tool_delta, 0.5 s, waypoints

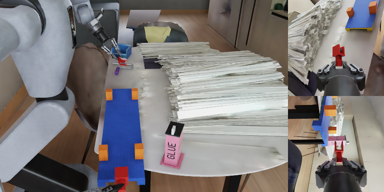R -57 533 465, 79 -1 61, -1 -100 0, 20. L -127 494 1312, 62 74 -26, -76 50 -41, 22. Camera 604, 0 48 88, 100 -1 0

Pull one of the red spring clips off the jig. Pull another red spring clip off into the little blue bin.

R561587560499509500486 L382442436493474457483
